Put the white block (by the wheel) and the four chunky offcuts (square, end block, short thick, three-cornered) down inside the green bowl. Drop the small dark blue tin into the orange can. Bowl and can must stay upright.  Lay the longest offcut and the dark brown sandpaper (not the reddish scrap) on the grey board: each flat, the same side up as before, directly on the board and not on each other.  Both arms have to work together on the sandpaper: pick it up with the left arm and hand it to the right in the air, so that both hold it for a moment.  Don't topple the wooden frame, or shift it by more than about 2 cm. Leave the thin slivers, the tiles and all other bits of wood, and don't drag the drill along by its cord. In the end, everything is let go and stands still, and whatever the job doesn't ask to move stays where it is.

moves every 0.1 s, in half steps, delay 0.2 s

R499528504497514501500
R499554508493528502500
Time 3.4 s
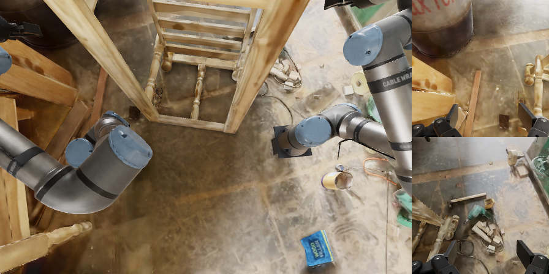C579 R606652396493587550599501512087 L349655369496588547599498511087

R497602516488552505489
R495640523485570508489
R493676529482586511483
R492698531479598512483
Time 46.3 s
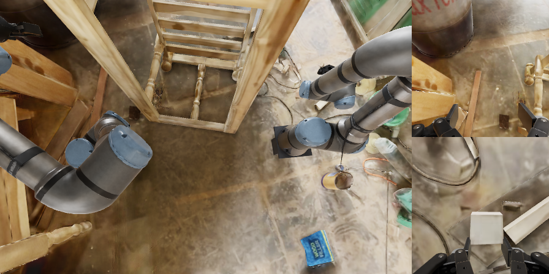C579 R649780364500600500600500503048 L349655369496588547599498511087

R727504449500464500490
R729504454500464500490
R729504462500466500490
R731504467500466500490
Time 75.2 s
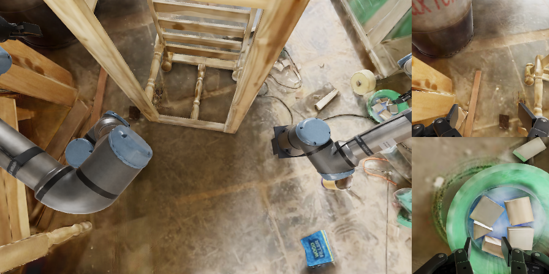C579 R766785364500600499416499445048 L349655369496588547599498511087

R318428401479546493500
R309446390479548493500
R303458380477552493500
R308472367477552493500
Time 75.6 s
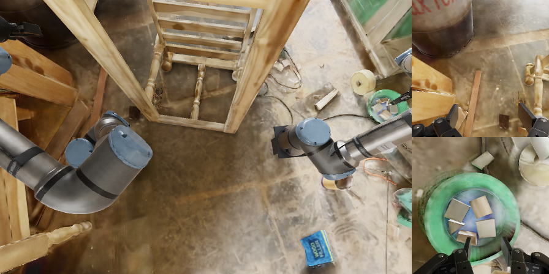C579 R749772355502600492409498458048 L349655369496588547599498511087

R311482355477554493500
R323498340475554494500
R335510327474554496500
R351526316475554498505
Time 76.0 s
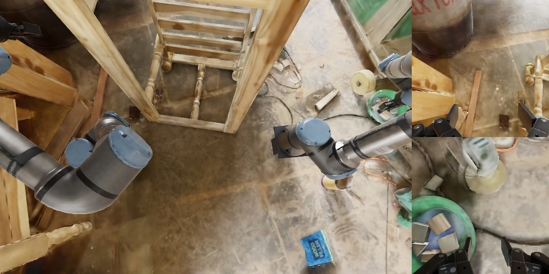C579 R726768340502598483402498479048 L349655369496588547599498511087

R365538307475554498505
R380550299475554500505
R390556294477552501505
R399560297477550501500
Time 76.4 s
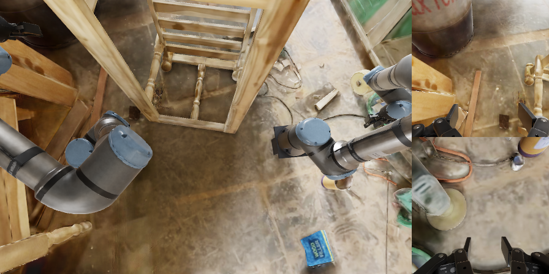C579 R709770321498596473400498499048 L349655369496588547599498511087

R404560301479548501500
R419556329480542502500
R432548354484534503500
R452534401489524503500
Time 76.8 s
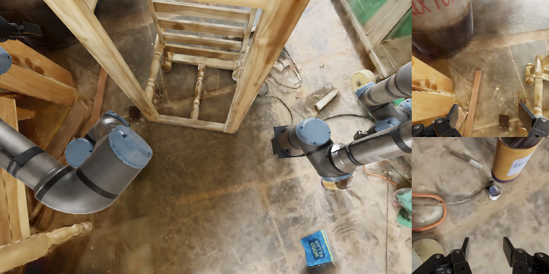C579 R695777294491593464403499523054 L349655369496588547599498511087

R470522438493514502500
R483512467496508501500
R490508484
R496504492
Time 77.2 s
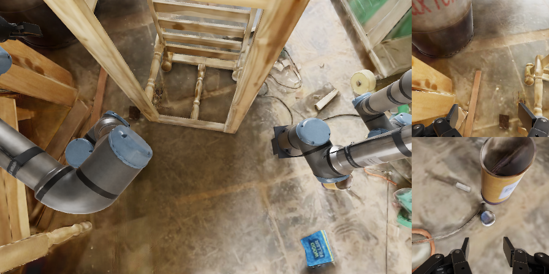C579 R689781280486591461406500534054 L349655369496588547599498511087

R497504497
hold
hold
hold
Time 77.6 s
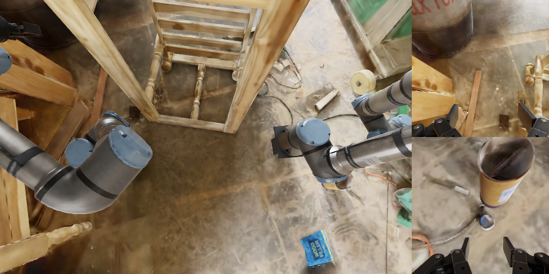C579 R688782279485591460407500536054 L349655369496588547599498511087

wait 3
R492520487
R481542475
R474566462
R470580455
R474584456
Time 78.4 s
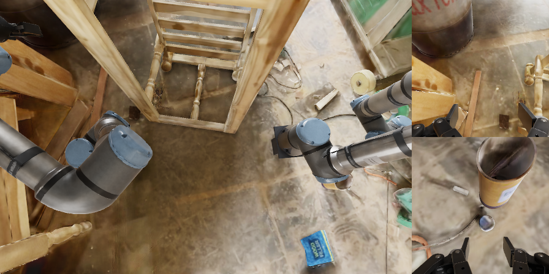C579 R687784277485591460407500536054 L349655369496588547599498511087

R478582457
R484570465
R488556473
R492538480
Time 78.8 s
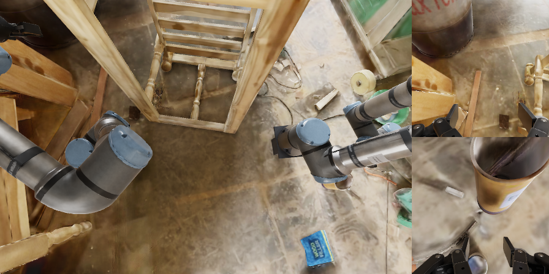C579 R684794272485591460407500536054 L349655369496588547599498511087

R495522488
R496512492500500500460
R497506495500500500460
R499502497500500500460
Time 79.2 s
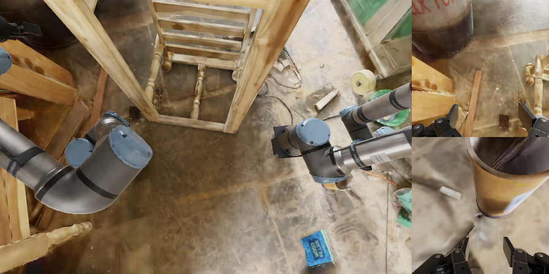C579 R683799270485591460407500536054 L349655369496588547599498511087

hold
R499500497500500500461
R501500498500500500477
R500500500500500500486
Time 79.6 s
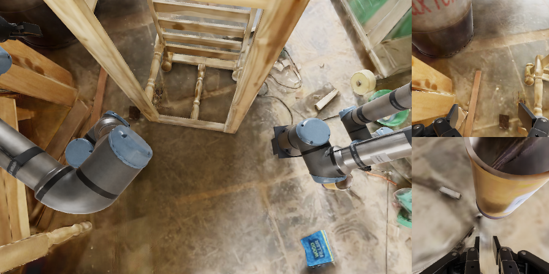C579 R683800270485591460407500536023 L349655369496588547599498511087

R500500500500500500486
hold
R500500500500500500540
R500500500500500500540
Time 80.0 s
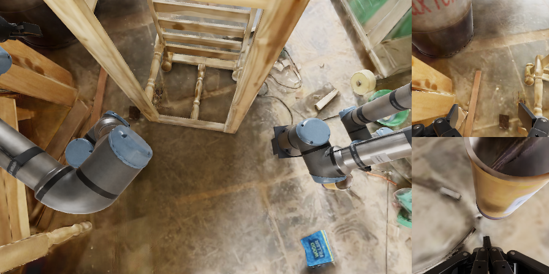C579 R683800269485591460407500536000 L349655369496588547599498511087

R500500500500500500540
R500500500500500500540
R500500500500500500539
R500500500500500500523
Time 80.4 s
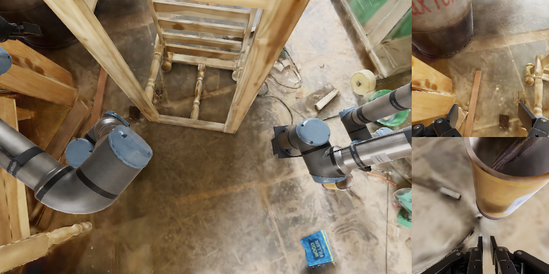C579 R683800269485591460407500536022 L349655369496588547599498511087

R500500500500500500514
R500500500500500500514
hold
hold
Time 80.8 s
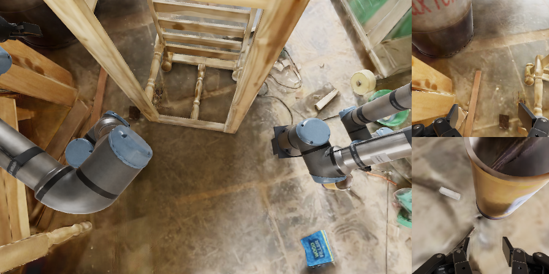C579 R683800269485591460407500536052 L349655369496588547599498511087

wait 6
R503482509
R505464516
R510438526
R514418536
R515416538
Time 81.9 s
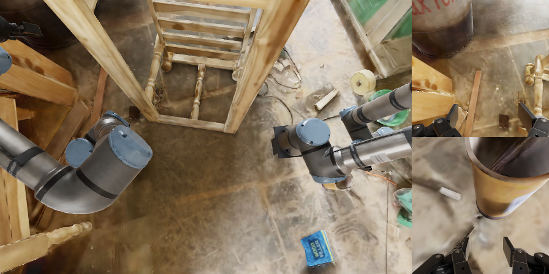C579 R683798270485590460407500536053 L349655369496588547599498511087

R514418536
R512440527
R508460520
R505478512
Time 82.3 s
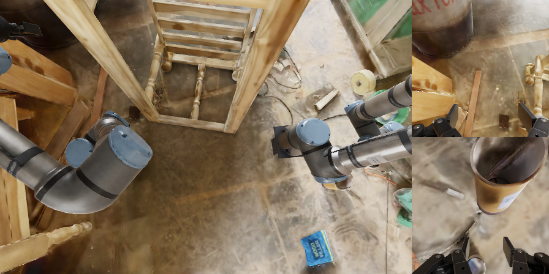C579 R684789274485590460407500535053 L349655369496588547599498511087

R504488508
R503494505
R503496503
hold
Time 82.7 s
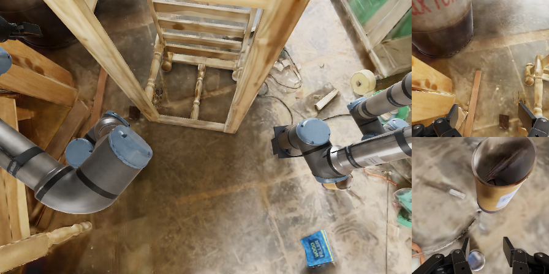C579 R685785275485590460407500535053 L349655369496588547599498511087

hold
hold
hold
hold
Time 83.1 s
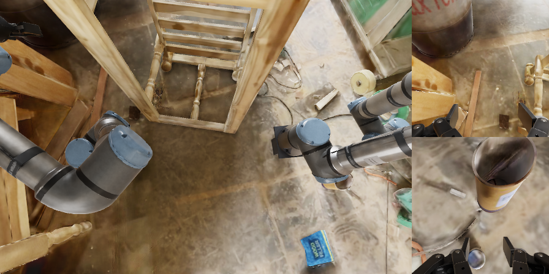C579 R685785276485591460407500536053 L349655369496588547599498511087

R515512519
R531522540
R545536555
R554546566
R542556547
R527562528
R513564506
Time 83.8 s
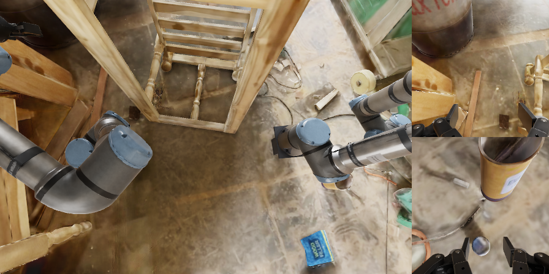C579 R690788282485591461407500536053 L349655369496588547599498511087

R501562492
R497554484
R493546481
R494534486
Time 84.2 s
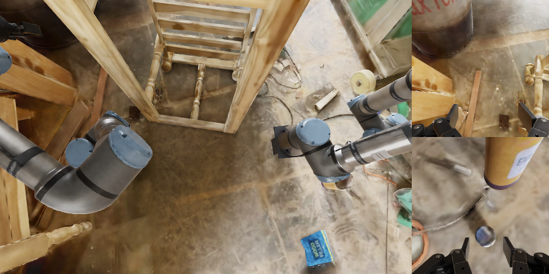C579 R693795284485591461407500536053 L349655369496588547599498511087

R495522490
R496512492499500502460
R496506494499500502460
R497504495499500502460
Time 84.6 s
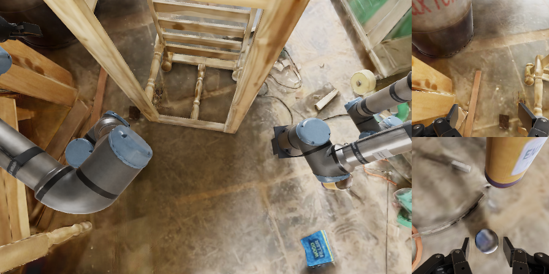C579 R692800282485591461407500536053 L349655369496588547599498511087

R497502497
R497502497500500500461
R497502497500500500465
R497502497500500500465
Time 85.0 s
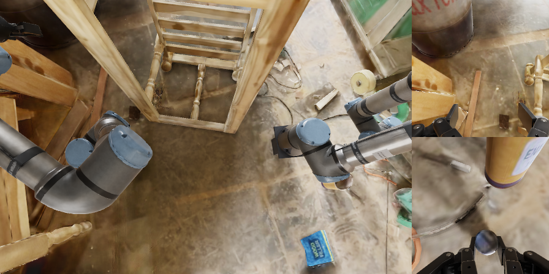C579 R692800282485591461407500536034 L349655369496588547599498511087

R499502497500500500465
hold
hold
R503472511
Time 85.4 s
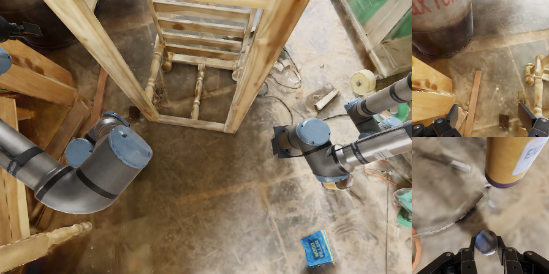C579 R692800282485591461407500536034 L349655369496588547599498511087

R507442523
R507392530500504500490
R509350537500508500490
R485326500500520500490
R464312463500532500490
R433324413500546500490
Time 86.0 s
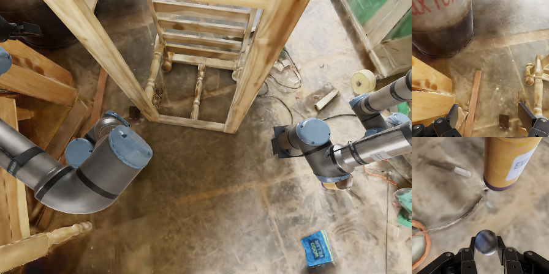C579 R693790285484591461407500537034 L349655369496588547599498511087

R412338375500558500490
R397368349500564500490
R385394335500568500490
R395424349500562500490
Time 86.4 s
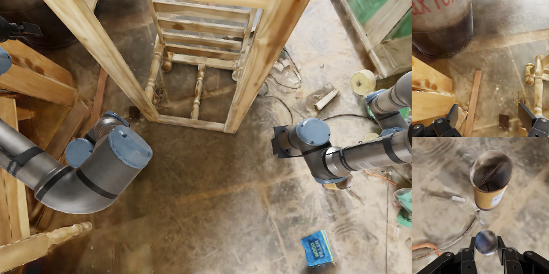C579 R687769277478591464415500552034 L349655369496588547599498511087

R406446367500554500490
R433466409500538500490
R458480442500524500490
R476488469501514498490
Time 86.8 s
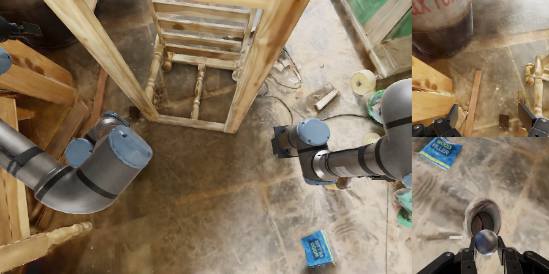C579 R675758258469590471431499572034 L349655369496588547599498511087

R490494486501506498490
R496496494
hold
hold
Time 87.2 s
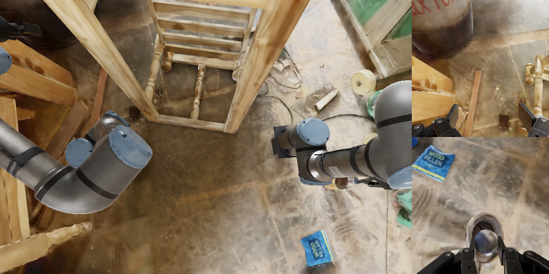C579 R671757253467591473436500577034 L349655369496588547599498511087

hold
hold
hold
hold
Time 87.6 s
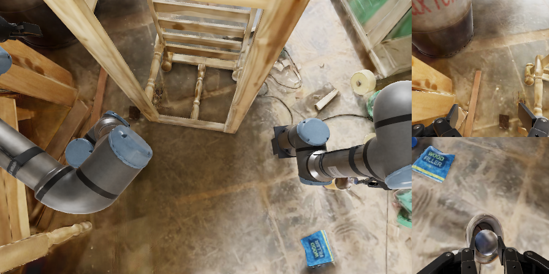C579 R671756253467591474437500577034 L349655369496588547599498511087

hold
R491512495
R481522488
R481548488
R483570488
R490574491
R494570494
R495550496
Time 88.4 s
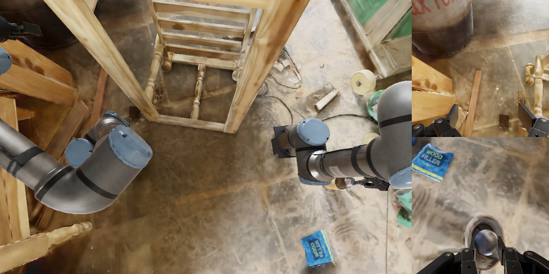C579 R669761252468591474436500577034 L349655369496588547599498511087

R497532497
R497518497499502502514
R497508497499502502513
R497504497499502502513
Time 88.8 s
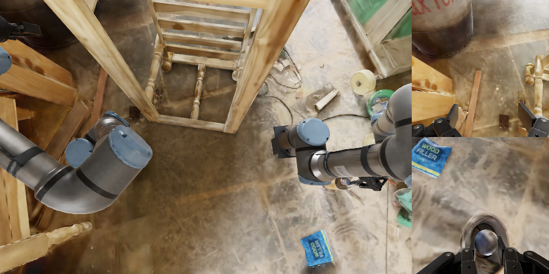C579 R669768251468591474436500577034 L349655369496588547599498511087

R499502497498500499513
R501500498498500499510
hold
hold
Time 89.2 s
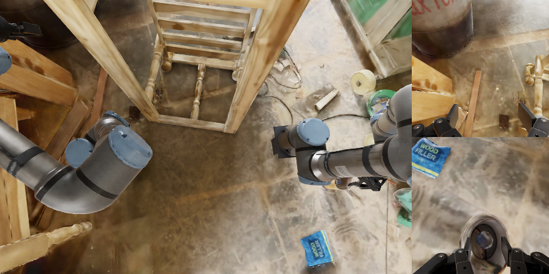C579 R668768251467591474437500578048 L349655369496588547599498511087

hold
hold
hold
L505530504496510499500
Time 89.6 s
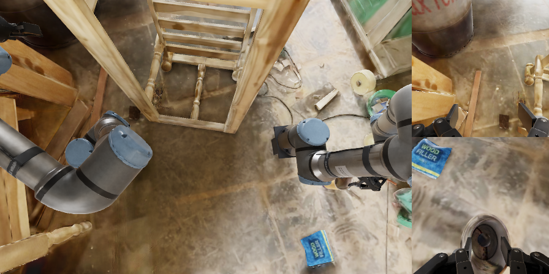C579 R668768251467591473437500577047 L349655369496588547599498511087

L509560505494522498500
L518612510489540496500
L525654514485556495500
L531688514485568493500
L536710512483578493500
L542724507486582491500
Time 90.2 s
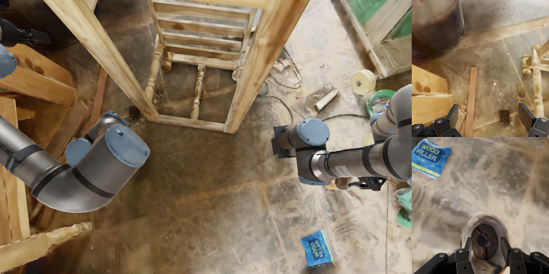C579 R668768251467591473437500577047 L351667370504590544600497497087

L544730501489584490500
L546734494490584491500
L548734488493586489500
L550732482497586491500
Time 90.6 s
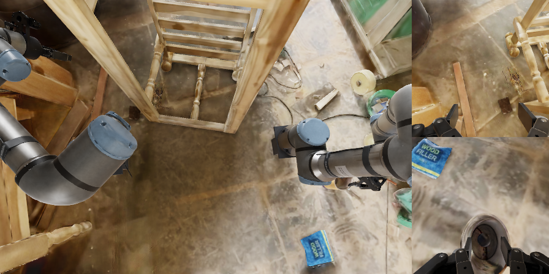C579 R668768251467591473437500577047 L355693371520592534593493465087

L552732477499586489500
L554730469503584490500
L555730461506584489500
L555728453507584490500
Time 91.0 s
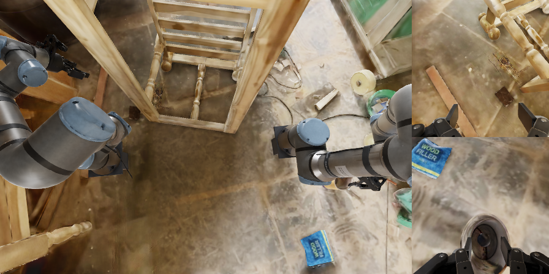C579 R668768251467591473437500577047 L360721369533592522575488435087

L558726445510584489500
L558724437514586488500
L558722430516586488500
L556714425519582487500
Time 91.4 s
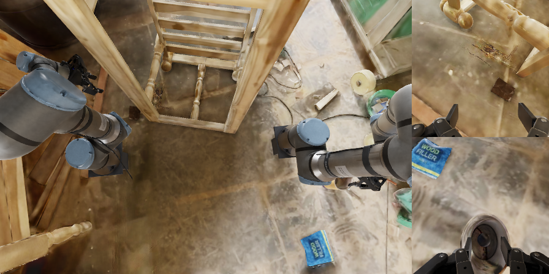C579 R668768251467591473437500577047 L366748365543589511548488413087

L553704420521580488500
L546674429520568490500
L538644434518556489500
L527598454513538494500
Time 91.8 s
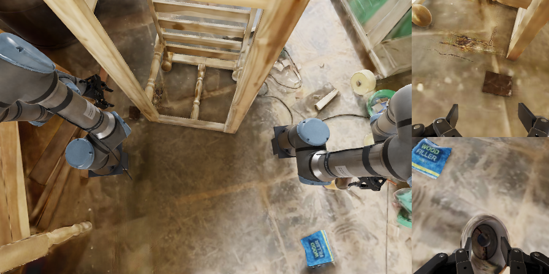C579 R668768251467591473437500577047 L373774357550587502515493401087

L518560470508524494500
L510532482505514497500
L505516491503506499500
L501508496
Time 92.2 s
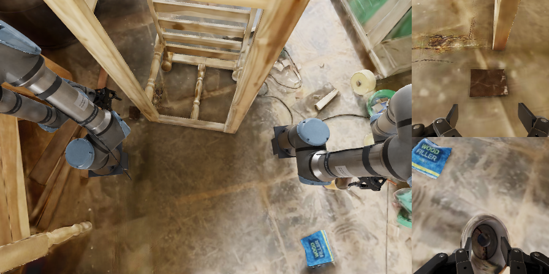C579 R668768251467591473437500577047 L376788350553585497496499400087

L501504498
hold
hold
hold
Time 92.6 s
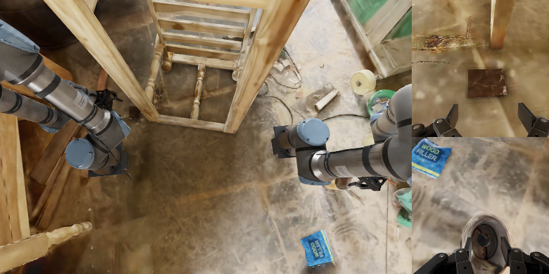C579 R668768251467591473437500577047 L377789350553585497494500400087

hold
L516522501500498500500
L531544502500494500500
L546564500500494500500
L554578501500494500500
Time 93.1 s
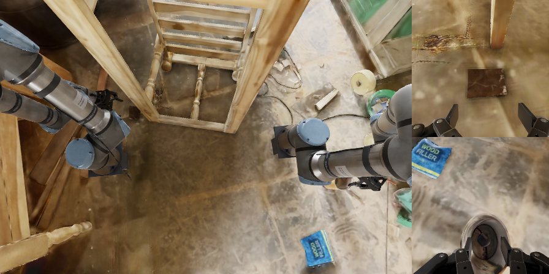C579 R668768251467591473437500577047 L377790350553585497494500400087

L551572499
L544562500
L534548498
L528538498
